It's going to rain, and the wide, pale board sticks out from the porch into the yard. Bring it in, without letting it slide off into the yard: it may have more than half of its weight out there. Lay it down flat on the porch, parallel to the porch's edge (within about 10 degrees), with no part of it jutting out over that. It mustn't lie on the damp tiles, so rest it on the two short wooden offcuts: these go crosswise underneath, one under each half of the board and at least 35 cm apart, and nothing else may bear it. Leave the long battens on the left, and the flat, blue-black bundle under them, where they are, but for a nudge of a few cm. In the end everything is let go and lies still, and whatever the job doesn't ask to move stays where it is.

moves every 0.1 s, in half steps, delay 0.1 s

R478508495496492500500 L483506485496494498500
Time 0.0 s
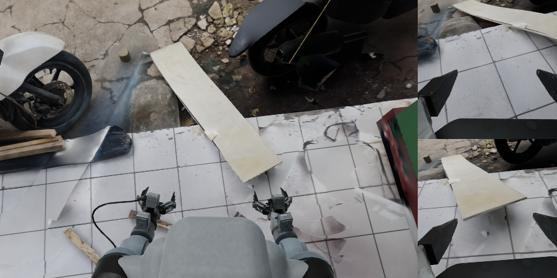C572 R556827308489561579599501512102e578749165 L453828308516561577598499481102e423747167

R459514487492484501500 L466514472490486497500
R441520482488478501500 L453520459486480497500
R435522482486474501500e544510527 L449518455486478495500e489468483
R443516486490478501500e540510527 L454516461488482495500e473470490
R443514486490478501494 L456516461488486497493
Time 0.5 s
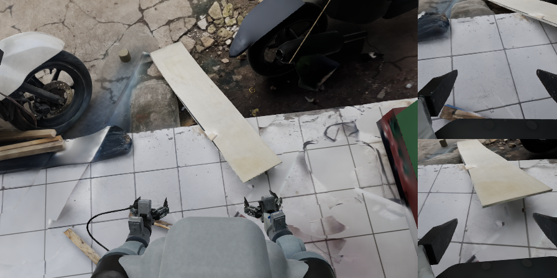C572 R545832305477567570596504527102e583750169 L443832300507568573600494496102e425743164

R435520482488476501494 L451518457486482495493
R445516486490480501495 L452516461488482497495
R445520484488478501495 L452514463488482497500e489478491
R437524480486476501500 L451518457486480495500e480476495
R447518487490480499500 L454516461488484497500
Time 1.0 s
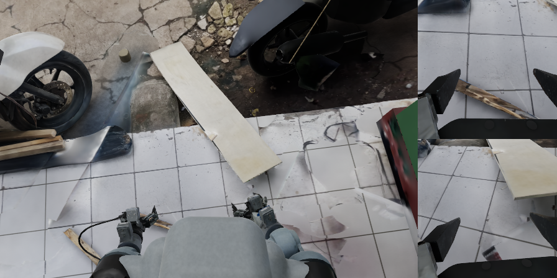C572 R530837301464574557589509545095e590755176 L432837290500576566599490512095e424738161

R445520484490478501500e529522548 L456516461488482497495
R439524480488474501500e532526558 L449520457486480495495e490482495
R447520485488478499500 L454518461486484495500e476482498
R445520484488480501495 L451518459486484497500
R439522482488476501495 L449520455486480497500
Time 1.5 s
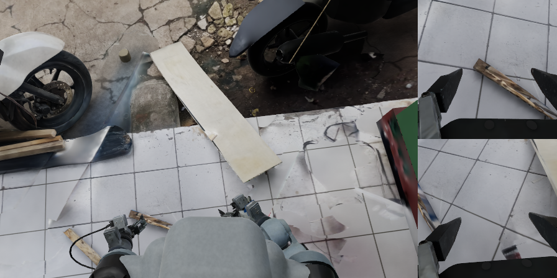C572 R516841297454579541579515559093e596761189 L421841280494583556595488529091e421734160

R449522483490478499500 L451520459488482497500e482486499
R449522483490478499500 L453520459488482497494e470484504
R443526480488474499500 L447520453484482497494
R449522483490476499500e551498644 L455518457486484497500
R453524483490476497494e529496638 L450518461488482497500e480490505
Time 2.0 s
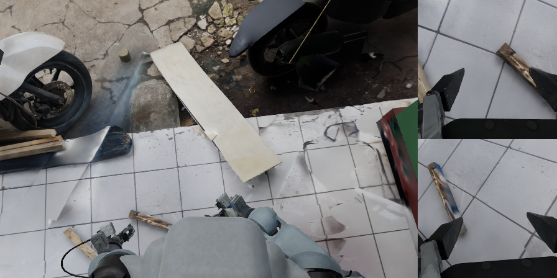C572 R500846292446581523566524571089e608764216 L409846270489589544589489545086e419731159

R445526480488474497494 L449522455486478495500e469488508
R453522487490478499500 L449518459486484499500
R451524487490478499500 L453518459486484497495
R443528480488476499500e472498618 L449520455486480495495e475492508
R449522487490478499500 L450518463488482497500e463488512
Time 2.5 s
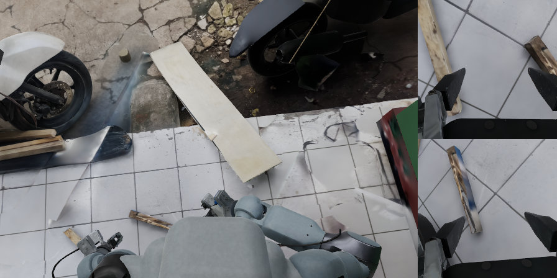C572 R486852287443582503551532580083e608764245 L399850259486594532579491561083e416730160

R453524489490478499495 L449518459486484499500
R451526483488478499494 L453520457486482497500
R455522487490480499500e453494585 L452516463488484497500e465488514
R478516495494488498500e472488560 L471510480494490498500e455478517
R484514497498490498500 L475508478494494500495
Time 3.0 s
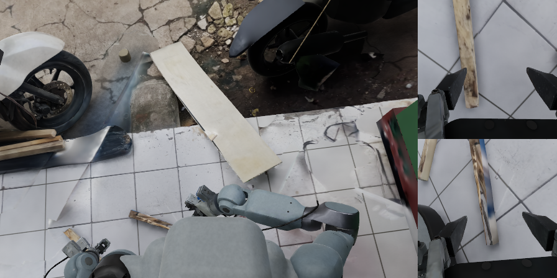C572 R473856283443581485536540584078e598764267 L388854251486597520569495572081e409728163

R478514493496490500500 L482512475492492497494
R474512492494490500500e469488552 L475510476492492499500e471486514
R482512497496492500500e472480556 L477506487496494500500e463482516
R488510503500492498500 L485506485496496500500
R490508495498494498500 L489508483496494498500
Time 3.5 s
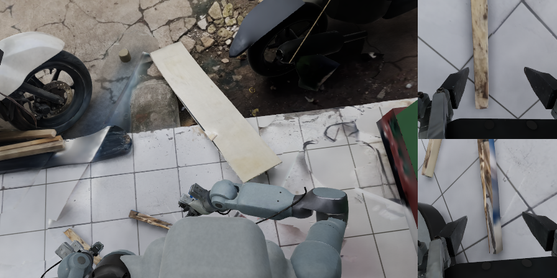C572 R468858282444580478529543585078e592762278 L383856246486598515565498576075e402725166

R488506495496494500500 L489506487496494498500e477488511
R490508495496494500500e477476545 L485504491e473486514
R490508499e475470552 L485504487496498502500
R496506502 L495504486
R500506498 L498502496
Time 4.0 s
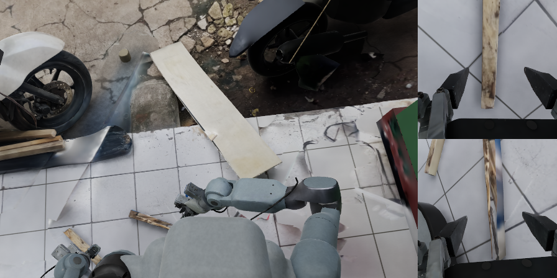C572 R465859281445580474526545585078e587759285 L380857244486598512562500579075e399723168

Re495492512 Le488494507
Re495492510 Le488494507
L498500496
L500502496
hold
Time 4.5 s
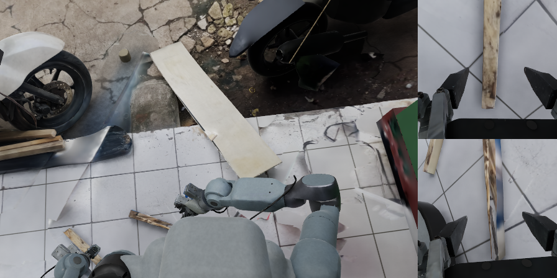C572 R465860281446580474526545586078e586757287 L380857243486598511562500579075e397723168

hold
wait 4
R494508498508498499500 L498514500
R488516495516500495500 L496530500500502498500
R477524481525500492500 L490548501500504500500
R472528472531500490500e460516501 L486558501498506500500
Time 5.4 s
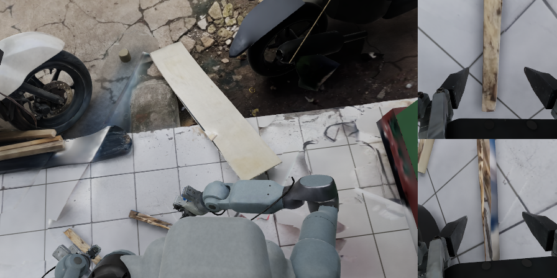C572 R464863282448584482528536589078e584759286 L380862243487598512562499578075e397725170

R468530466533500492500e452518503 L488558501498506500500e484532529
R472530472533498490500 L486554503
R473536476527500492500 L490544501
R473534478522500493500 L494532502
R485532487518502493500 L496522504
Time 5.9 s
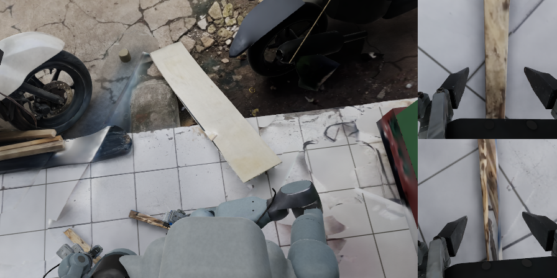C572 R456870278455589507530507595078e573765284 L377874244487599511565500576075e394732175

R491520489510500497500e470508500 L498512504
R492518496e475498510 L498510504
R496518506 L498510504
R496518504 L498510504
R494516502 L498508504
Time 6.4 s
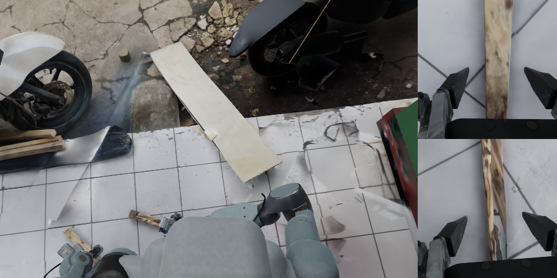C572 R454875277457589513531500595078e566768282 L377877244487599511565500576075e394735177

R492514499 L500508504
R494514500 L500508504
R494514500 L500508502
R498508498500500498460 L498506502502502500460
R498504498500500498460 L500502502502502500460
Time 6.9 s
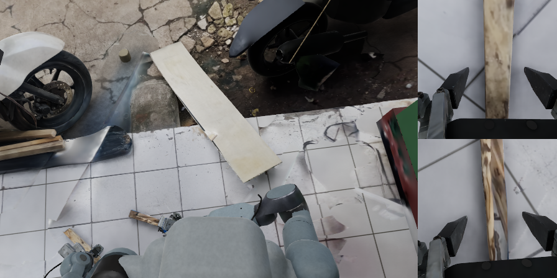C572 R452878277457589513531500595073e564769282 L376879244487598511565500576070e395736178

R500502496500500500460 L500500500500500500460
R500500498500500500460 L500500500500500500460
R500500498500500500463 L500500500500500500466
R502502498500500500466 L500500500500500500475
R502502498500500500466 L500500500500500500475
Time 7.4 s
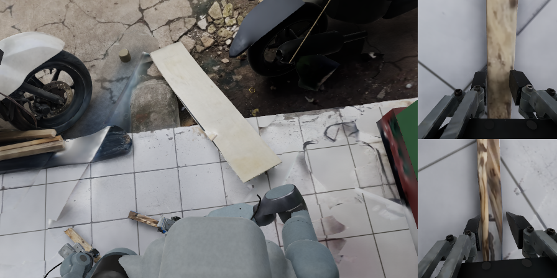C572 R452878277458589514531500595035e563769282 L376879245487598512565499576026e395736177

R502502498500500500466 L500500500500500500475
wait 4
R502474498 L500480500
R502444498 L500460500
R515414513500504502490 L507436508
R532400526500510504490 L513422517500504500490
R550420531500512502490 L528444530502508500490
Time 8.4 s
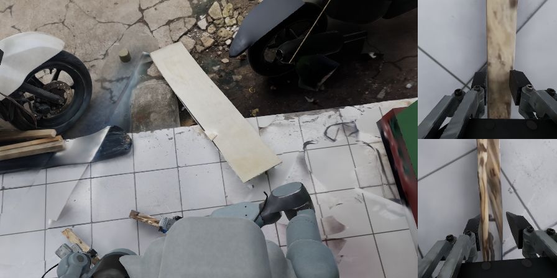C572 R456868278459590514533500594035e569766283 L377871244487599511565500576026e394731175

R546438529502510504490e554462526 L538470536502508500490
R548450527502510502490e546456531 L546484537500508500490
R531468522502506502490 L532490530502506498490
R529468518500506502490 L534496532502506498490e487504515
R543462523500510502490e539462521 L536500530500508500490e487512519
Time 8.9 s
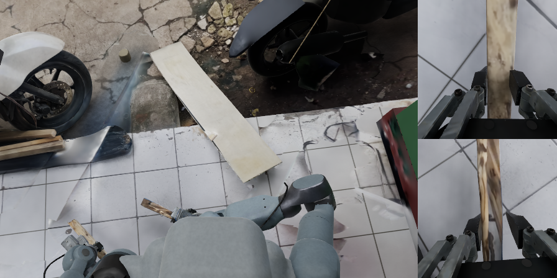C572 R469857283460590518541500591035e583758288 L384865251487598512569500572026e393729175

R554454533502512502490e547450525 L549498543502510498490
R531466522504506502490 L532498530502506500490
R531470516502506500490 L530498528502506500490
R543464521500510502490e537460512 L536498532500508500490
R556456534502512502490e549446513 L547498541500508498490
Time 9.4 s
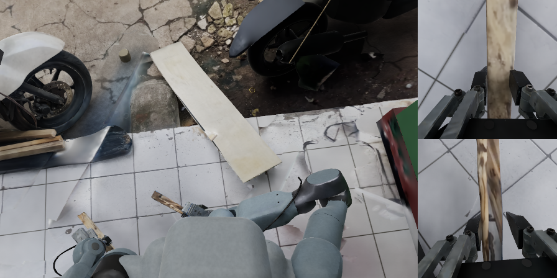C572 R480850288462590521549500587035e592751290 L392865257488598512573501568026e392733179

R533468524502506500490 L532496532502506498490
R533472518500506500490 L532498530502506498490e491512519
R545468525500510502490 L538500530500508500490e490518523
R560464536502514502490 L547498541502508500490
R533472522502508502490e528464502 L532496530502506500490
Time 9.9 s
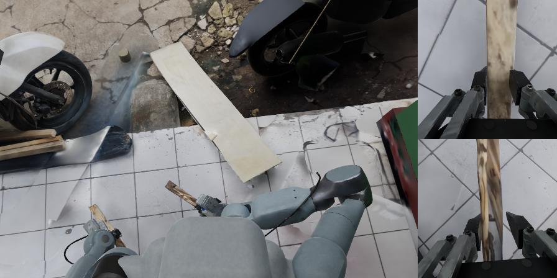C572 R493843294464590524556500583035e603741290 L401865264489599513577501563026e391738183

R533478522502508502490e526464502 L532498528502506498490
R546478527502510502490 L538498532500508500490
R566478534502512500490 L548498539502508500490
R539482522502508500490 L534496530502506498490e492514524
R537488522502508500490 L530498526500506498490e490514527
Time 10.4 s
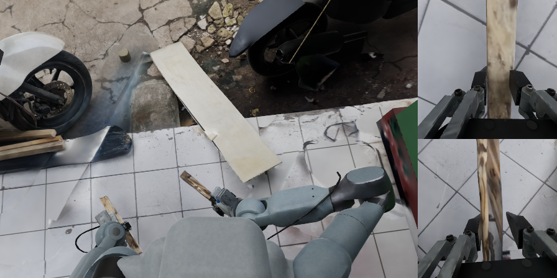C572 R506838300466590528563500577035e613732286 L410865271490598514581500559026e392745188

R549490525500510502490 L532498534500508500490
R568490538502514500490 L548500539502508498490
R540490527502510500490 L532498526
R539494522502508502490 L530498526500506500490
R548496527500510502490 L536498532500508500490e496522536
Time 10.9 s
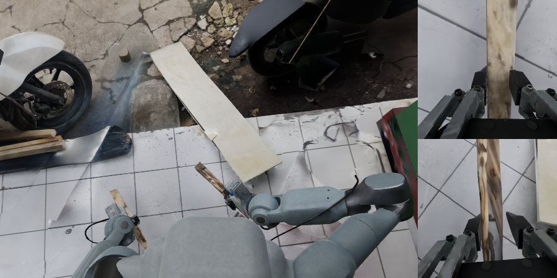C572 R518837305468590531570500572035e621726280 L417865277491599514584500554026e392750193

R570500538502514498490 L547498541502508498490e497526542
R542496529502510500490 L527500524
R544498527502510500490e524488467 L529500524500506500490
R552498529502512502490e527486460 L534500528500508502490
R570500538502514500490 L546498539502508500490
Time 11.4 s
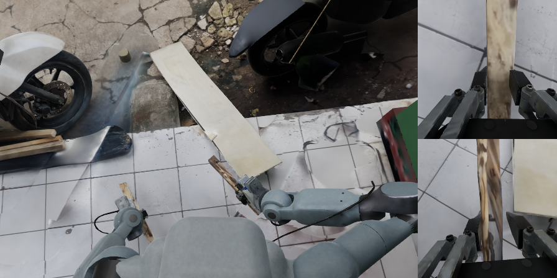C572 R531837311471590533576501565035e628721273 L426864284491598515587500549026e393755200

R542498529502508500490 L528500526e494514536
R542496533502508500490 L526500526500506500490e489510539
R552494535502512500490 L530500530500508500490
R571496545502516498490 L546500537500508498490
R542496531502510500490 L529500524
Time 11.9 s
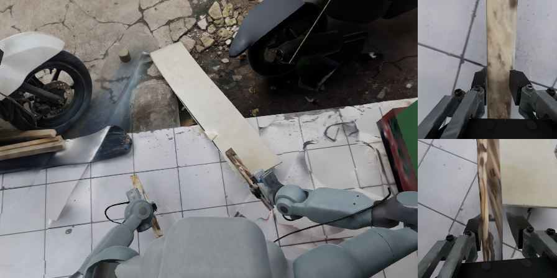C572 R546838316475590535582500557035e633716265 L434864292492598516590500544026e394761208

R544496533504510500490e512494473 L528500526500506500490e500512536
R552496533502512502490e514492467 L534500528500508500490e499514546
R572498539502514500490 L544498537502508500490
R546498529502508500490 L527500524
R544498531502510500490 L529500524500506500490
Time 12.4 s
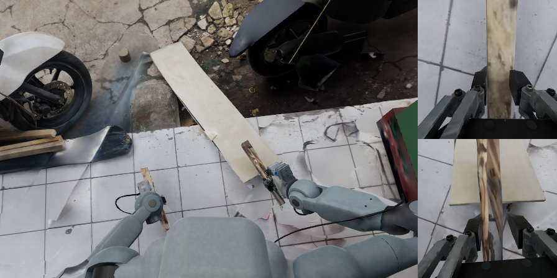C572 R559839322478590538587501549035e636713258 L443864298494598517592499539026e397766217

R552496537502512500490 L532502530500508502490e505514548
R571496545504514498490 L546500539500508500490e506516559
R546494533504510500490 L524500526
R546496531502510500490 L524500526500506500490
R554496535502510500490 L534500528500508500490
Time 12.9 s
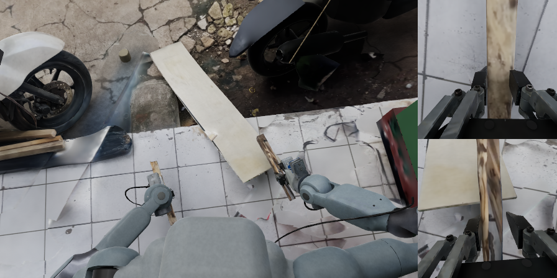C572 R571839328482590539591501541035e637711255 L451864305494598516594500534026e399769226

R573496543504514498490 L546498537500508498490e513512551
R548494531502510500490e505500484 L526500526e497500546
R546494531502510500490e503502484 L520500525502506502490
R556496534502512500490 L530500528500508502490
R574500539502514498490 L544498535500508500490
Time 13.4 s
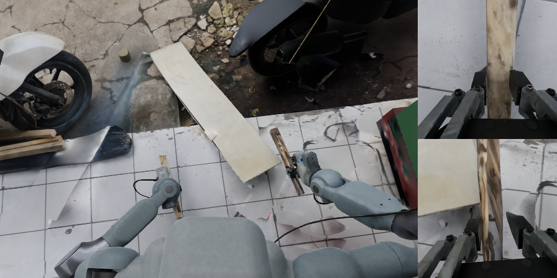C572 R585839334485590541595501532035e638710252 L459865311495598517596500528026e402772235

R548498529502508498490 L526500526e503500544
R546498531502510500490 L525502524500504500490e499496550
R554502533502512500490 L530500532500508502490
R573504543502514498490 L544498539500510500490
R544500533502508500490 L529500524
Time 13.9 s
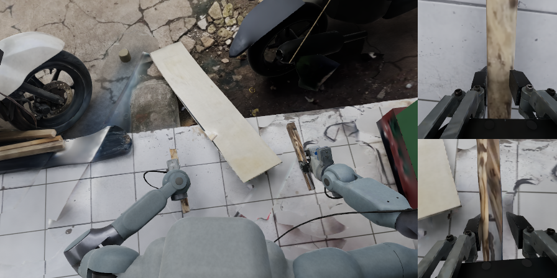C572 R599841340490590542597500522035e638710251 L468864319496598517597500522026e406773245

R534518530504506500490 L523502523500504500490e503494542
R534538528502508500490 L532504528500506500490e509492555
R549552525500510500490 L540500539502508500490
R535560518500506498490e485542521 L534510530500506500490
R519570511e483550521 L527522524500506500490
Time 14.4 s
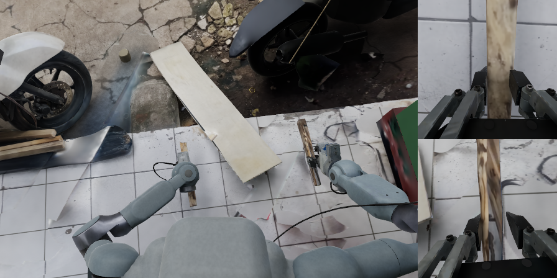C572 R609849345493590543599500516035e636714255 L477865325498598517599499517026e411774255

R503572508 L519526521e513492543
R505544510 L511518513500502502490e501488540
R507540508 L503518510
R501546508 L500522504
R496550504 L500524502
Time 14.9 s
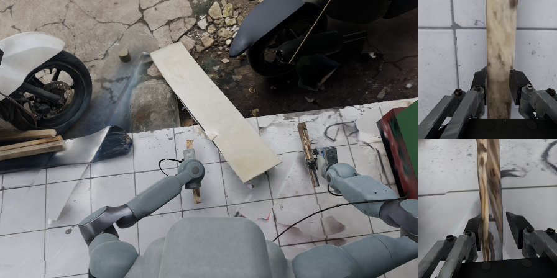C572 R611863346494590543599500515035e633723260 L481870329498598517599500514026e414773262

R500540504 L500520502
R504528506 L498514502e495492518
R500524506 L498514502e495490520
R500518506 L496516506
R498516506 L496516502
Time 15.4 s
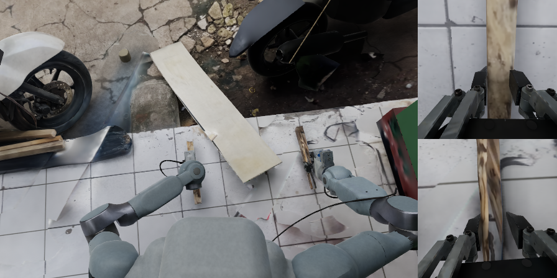C572 R611872346494590543599500515035e629730263 L481875329498598517599500514026e415773264

R498514506 L500514502
R496514506e492518497 L502512502
R496512506e492518497 L500514502
R497510508 L498512502
R496506508 L498506502
